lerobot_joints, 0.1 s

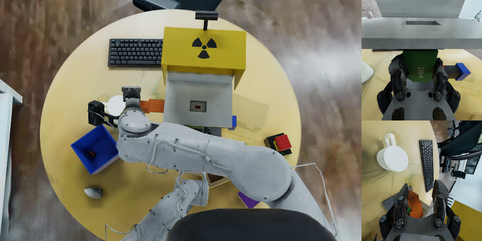R joints 5 -110 -24 -53 -35 10 53, 554 196 205, 74 20 -64, 67 -14 73, 62. L joints 73 -92 -42 -73 75 40 14, 505 -19 136, 99 -11 0, -11 -99 1, 66. Camera 182 41 1030, 33 -1 -94, -2 -100 0
{"right_j1.pos": 5.2, "right_j2.pos": -110.0, "right_j3.pos": -24.3, "right_j4.pos": -52.8, "right_j5.pos": -34.8, "right_j6.pos": 9.7, "right_j7.pos": 53.0, "right_grip.pos": 52, "left_j1.pos": 73.0, "left_j2.pos": -92.4, "left_j3.pos": -41.9, "left_j4.pos": -73.3, "left_j5.pos": 75.0, "left_j6.pos": 39.7, "left_j7.pos": 14.0, "left_grip.pos": 55}

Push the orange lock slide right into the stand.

{"right_j1.pos": 5.2, "right_j2.pos": -110.0, "right_j3.pos": -24.3, "right_j4.pos": -52.8, "right_j5.pos": -34.8, "right_j6.pos": 9.7, "right_j7.pos": 53.0, "right_grip.pos": 52, "left_j1.pos": 74.2, "left_j2.pos": -93.0, "left_j3.pos": -43.7, "left_j4.pos": -74.9, "left_j5.pos": 77.9, "left_j6.pos": 38.5, "left_j7.pos": 12.4, "left_grip.pos": 25}
